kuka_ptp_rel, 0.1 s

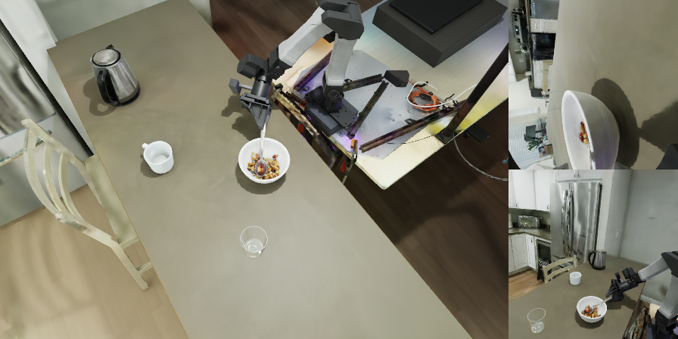R joints -37 89 36 -4 -59 36, 302 -31 89, 75 51 -43, -33 -28 -90, 48. Camera 772 551 1094, -30 -40 -86, -80 60 0

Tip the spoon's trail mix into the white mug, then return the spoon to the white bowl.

GRIP(31.4)
